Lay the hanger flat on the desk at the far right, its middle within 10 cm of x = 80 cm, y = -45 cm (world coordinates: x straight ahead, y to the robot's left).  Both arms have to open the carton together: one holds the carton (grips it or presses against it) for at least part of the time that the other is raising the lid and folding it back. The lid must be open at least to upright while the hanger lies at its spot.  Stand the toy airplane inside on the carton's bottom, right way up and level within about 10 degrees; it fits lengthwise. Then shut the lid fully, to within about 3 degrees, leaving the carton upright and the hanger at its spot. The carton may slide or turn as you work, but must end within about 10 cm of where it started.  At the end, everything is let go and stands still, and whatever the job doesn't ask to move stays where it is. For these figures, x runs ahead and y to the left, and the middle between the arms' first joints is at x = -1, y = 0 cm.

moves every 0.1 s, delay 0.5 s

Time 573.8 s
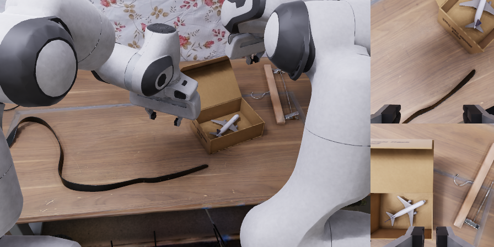C544 R550663488498600505590500543010e556574372 L482677433499600499594500466068e437564342

R466498515498500499506 L463491468501495499500
R465501517498500499496 L473494475502497499500
R464505519 L484497481
R460507523 L491500486
R467507519 L493502488
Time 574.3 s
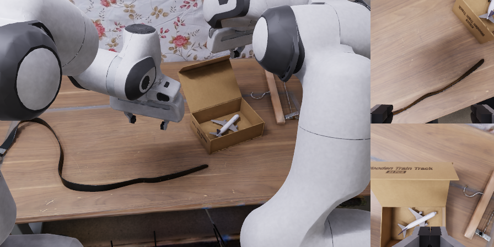C544 R537661493498600505591500542001e552578376 L472674425499600498596500473078e436560332

R466510521 L494503490
R466513523 L494502491
R463515527 L495500494
R469513523 L496499497
R471521521 L498499499
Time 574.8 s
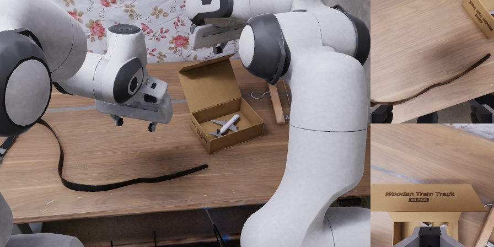C544 R522662500498600505591500542000e547585382 L465671421500600499597500477078e436558324

R474528520
R476531519
R480526515 L501501502
R485524511 L501501502
R490521507 L501501502
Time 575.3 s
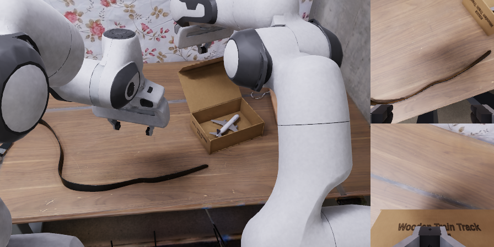C544 R512668507497600505591500542000e542596390 L463672418500600500597500476078e436557322

R493517504 L501501502
R493515502 L501501502
R493512501 L501501502
R493509501 L501501502
R493508502 L501501502
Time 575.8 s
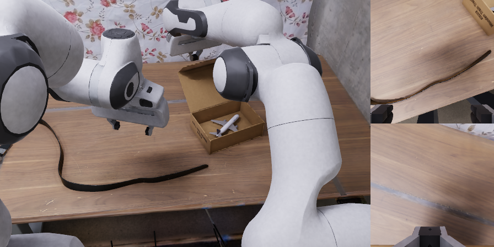C544 R507678512497600504591501541000e539608395 L463671418500600500597500476078e436557321

R493508502 L501501502
R493508503 L501501502
R492508503 L501500502
R492505503 L501500502
R493503503
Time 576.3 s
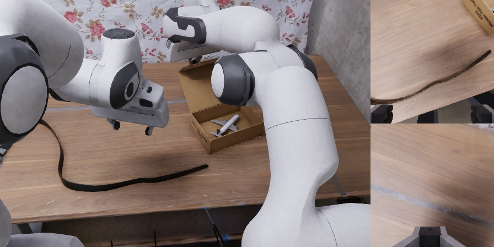C544 R506684512497600502591502541000e539612397 L463671418500600500597500476078e436557321

R493500502
R493499502
R493499502
R493499502
R494499502
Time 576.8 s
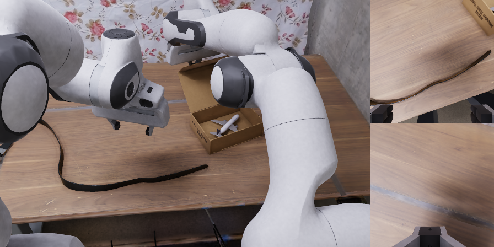C544 R506687513497600502591502541000e538614397 L464672418500600500597500476078e436557322

R496500501
hold
hold
R502500501
hold
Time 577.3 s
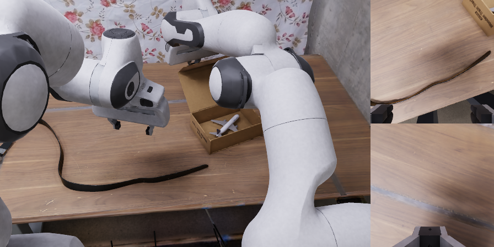C544 R505687513498600503591500542000e538614397 L464672419501600500597499476078e436557322

hold
hold
hold
R505498488
R510497477
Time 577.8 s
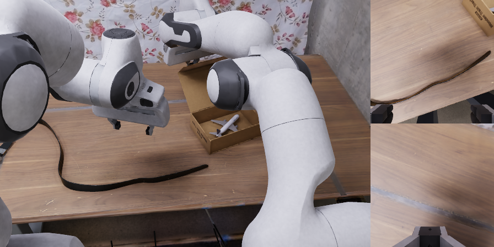C544 R505687513499600504591499542000e537615397 L464672419501600500597499476078e436557322

R514489469
R516479462
R519469453
R520465445
R522469439497499501500
R523474434496499501500
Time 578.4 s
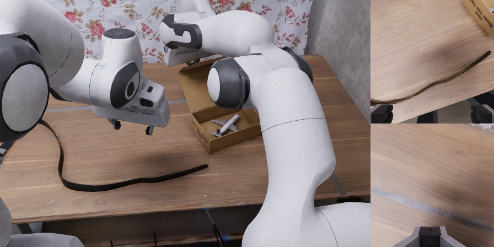C544 R505688513499600505591499542000e537612396 L464672419501600500597499476078e436557322

R521482437496499501500
R521490436496499501500
R521495435497498501500
R521498435497498501500
R521503434497498501500
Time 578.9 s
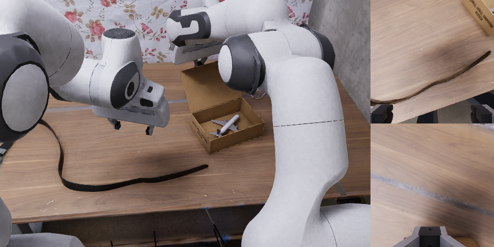C544 R512678502500600505591498541000e542594388 L464672419501600500597499476078e436557322

R521507434497498502500
R519508440498498502500
R519514442498498502500
R518519444
R516520448
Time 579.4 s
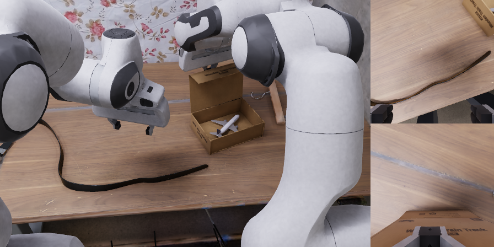C544 R520676486502600502591498541000e545580378 L464672419501600500597499476078e436557322

R515526451
R514530454
R513529458
R511531463
R510530469
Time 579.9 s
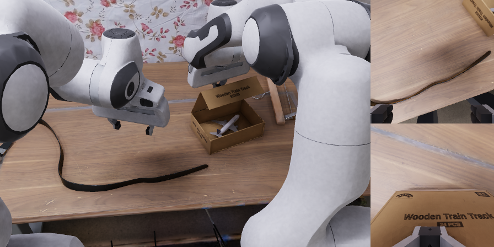C544 R526682471501600500591499541000e548573370 L464672419501600500597499476078e436557322

R508525475
R507524480
R505522484
R505521486
R504515488
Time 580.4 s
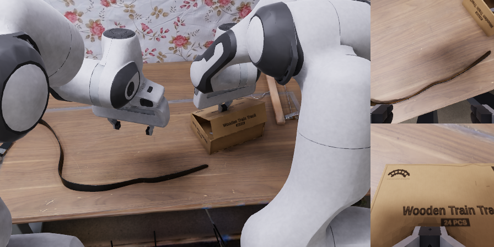C544 R530693462501600500591500541000e549572369 L464672419501600500597499476078e436557322

R504513489
R504512489
R504511490
R504512490
R504512490
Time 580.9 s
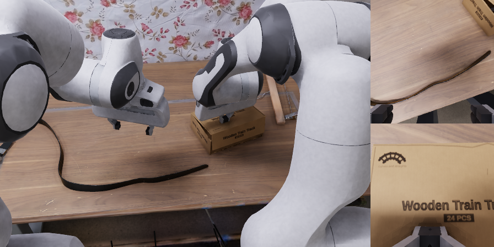C544 R531701458500600500591500540000e549574371 L464672418501600500597499476078e436557322

R503512490
R503510490500497499500
R503508490500497499500
R503508490500497499500
R503508490500497499500
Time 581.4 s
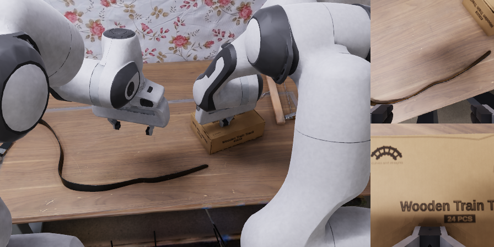C544 R531705458499600500592501540000e549575373 L464672418500600500597500476078e436557322

R503508490500497499500
R503508490500497499500
R503508490500497499500
R503508490500497499500
R503508490500497499500
R503508490500497499500
R503508490500497499500
R504493490500497499500
R504479491500497499500
R516460495500497499514
R528442499499497499513
R540444501498497499533
R545453502498498500519
R545467501497498501511
R533481497496498501500
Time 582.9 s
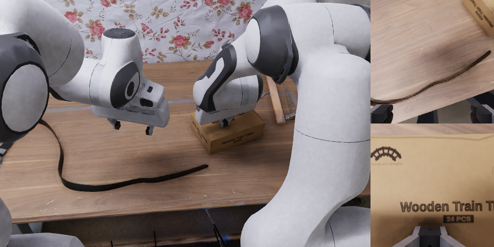C544 R531702459499600501591500540002e550574372 L464672418500600500597500476078e436557322

R531485499496498501521
R531484501496498501522
R534482503496498501510
R529483502497498502500
R527485501497498502522
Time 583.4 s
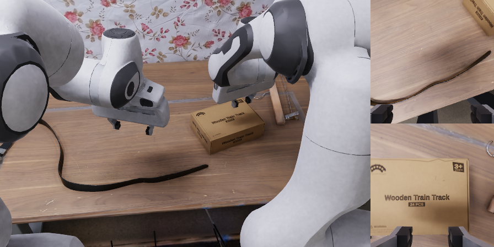C544 R547685465501600503591498541035e553569365 L464672418500600500597500476078e436557322

R522488499497498502524
R518489498496498502511
R515491497496498502500
R512493497496498502500
R510495496497498502500
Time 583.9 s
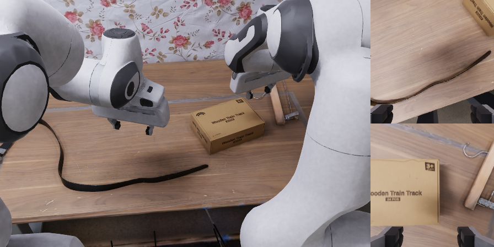C544 R559680469502600503591497541068e556569365 L464672418500600500597500476078e436557322

R509497495497498502500
R508498495497498502500
R507498495496498502500
R507498495496498502500
R506499495496499503500
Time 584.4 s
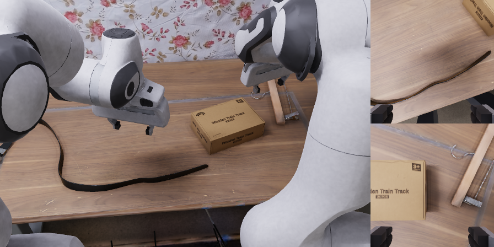C544 R565676471502600503591497541077e558569365 L464672418500600500597500476078e436557322

R503500494497499503500
R501501493497498502500
R500502492497498502500
R499502492497498502500
R499502492497498502500
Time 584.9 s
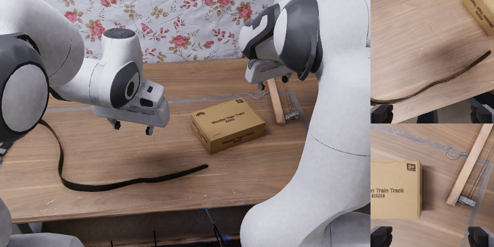C544 R568674472502600503591497541077e559569365 L464672418500600500597500476078e436557322

R500502493497499502500
R500501494
R500500496
R500500498
hold
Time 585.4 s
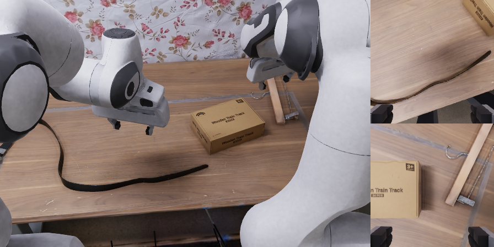C544 R569674472501600502591498542077e559569365 L464672418500600500597500476078e436557322

hold
hold
hold
hold
hold
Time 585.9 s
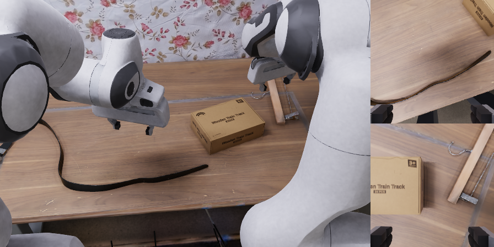C544 R569675471500600500591500542077e559569365 L464672418500600500597500476078e436557322

hold
hold
hold
hold
hold
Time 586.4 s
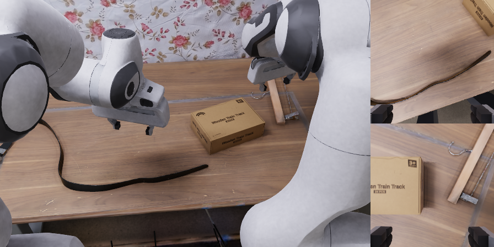C544 R569675471500600500591500542077e559569365 L464672418500600500597500476078e436557322

hold
hold
hold
hold
hold
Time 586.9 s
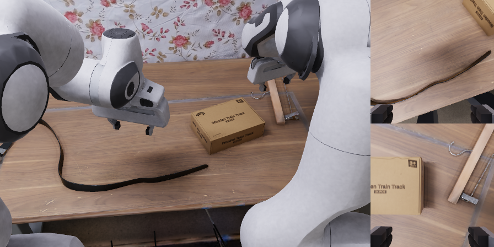C544 R569675471500600500591500542077e559569365 L464672418500600500597500476078e436557322

done
